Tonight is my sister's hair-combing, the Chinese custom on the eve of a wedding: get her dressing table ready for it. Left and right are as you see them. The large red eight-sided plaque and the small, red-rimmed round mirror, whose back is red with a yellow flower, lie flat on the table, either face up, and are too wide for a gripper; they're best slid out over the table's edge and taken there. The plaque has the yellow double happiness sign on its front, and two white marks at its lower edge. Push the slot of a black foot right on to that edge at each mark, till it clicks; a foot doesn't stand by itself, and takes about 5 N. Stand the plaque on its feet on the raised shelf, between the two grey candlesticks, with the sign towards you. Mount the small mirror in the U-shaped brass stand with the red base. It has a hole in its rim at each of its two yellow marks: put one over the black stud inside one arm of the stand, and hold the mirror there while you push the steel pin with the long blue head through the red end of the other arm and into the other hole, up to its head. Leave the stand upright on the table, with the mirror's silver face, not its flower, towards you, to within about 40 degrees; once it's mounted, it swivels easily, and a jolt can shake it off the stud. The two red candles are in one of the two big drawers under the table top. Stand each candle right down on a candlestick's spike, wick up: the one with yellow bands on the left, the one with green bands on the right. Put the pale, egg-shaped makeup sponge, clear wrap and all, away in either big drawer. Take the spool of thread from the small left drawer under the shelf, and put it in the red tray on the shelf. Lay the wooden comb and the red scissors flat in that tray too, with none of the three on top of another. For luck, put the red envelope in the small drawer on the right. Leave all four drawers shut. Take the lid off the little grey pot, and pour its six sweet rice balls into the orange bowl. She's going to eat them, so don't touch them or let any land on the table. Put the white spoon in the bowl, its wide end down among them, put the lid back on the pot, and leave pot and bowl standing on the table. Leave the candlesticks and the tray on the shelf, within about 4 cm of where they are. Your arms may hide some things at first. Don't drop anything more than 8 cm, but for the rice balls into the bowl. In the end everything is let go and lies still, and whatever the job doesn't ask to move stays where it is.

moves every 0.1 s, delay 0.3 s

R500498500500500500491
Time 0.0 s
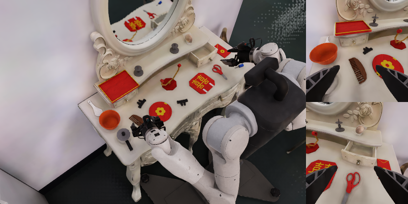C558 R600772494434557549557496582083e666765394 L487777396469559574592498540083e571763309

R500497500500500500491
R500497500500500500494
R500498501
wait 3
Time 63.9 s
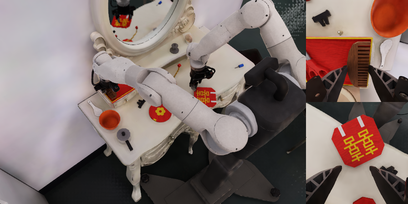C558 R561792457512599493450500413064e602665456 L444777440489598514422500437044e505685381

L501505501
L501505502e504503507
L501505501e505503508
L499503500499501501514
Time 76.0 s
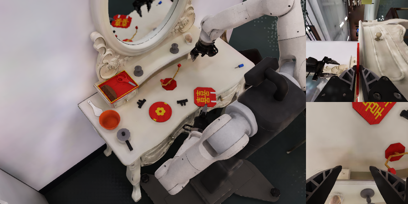C558 R562772492490599512417499444064e622655459 L573803435533500594502600499005e520754322

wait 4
L499479500
L499459500
L489448497505503502496
L480450493508506504496
L468457493510506506496
L466459494511507506496
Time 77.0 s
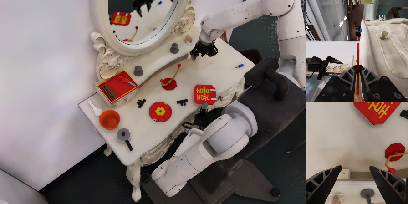C558 R562772492490599512417499444064e622655459 L571794435534500594501600499005e516749320

L462463496511507507496
L460464498511506508496
L459466499510505508496
L459466499510505508496
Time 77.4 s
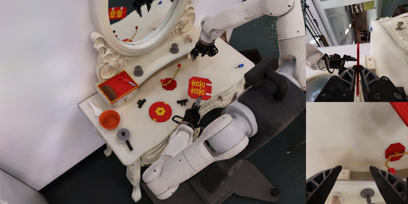C558 R562772492490599512417499444064e622655459 L559777432543491590493599513005e508738315

L460466498510505508496
L459467498510505508496
L459466498509504508496
L459466497509504508496
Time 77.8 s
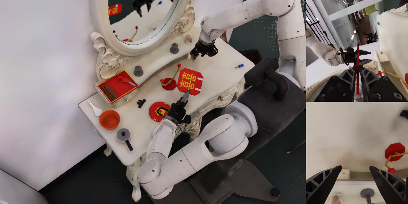C558 R562772492490599512417499444064e622655459 L543762431552483584485595528005e504729314

L460465496509504507496
L460466496509503507496
L460465495509503507496
L461464495509503507496
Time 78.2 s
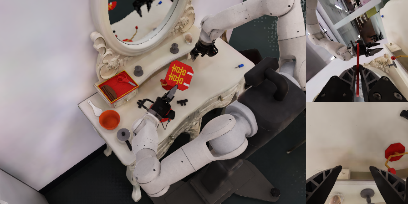C558 R562772492490599512417499444064e622655459 L527748430559478577478588542005e501723314

L476479498505501504496
L492494500
L501502500
L501501500
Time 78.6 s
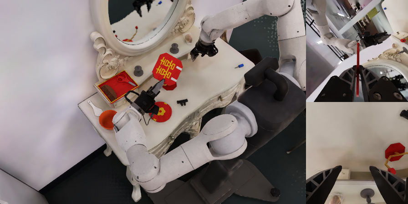C558 R562772492490599512417499444064e622655459 L512734428565474572473580553005e499721316

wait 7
R500499500500500500511
R500497500500500500511
R500497500500500500506
hold
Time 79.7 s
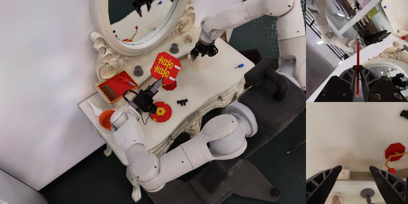C558 R562772492490599512417499444066e622655459 L511733428565474572472580554005e499721316

hold
hold
R497504496499501499500e495503501
R489514485497504495500e483513504
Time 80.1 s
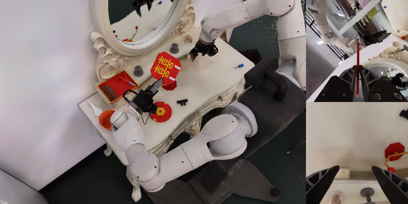C558 R562771492490599512417499444074e622655459 L511733428565474572472580554005e499721316

R479527468493506491500e468525506
R472536449488506489500e459535506
R474537436485506488500e459540503
R479531436485504490500e466537501
R486520454490502493500e478526500
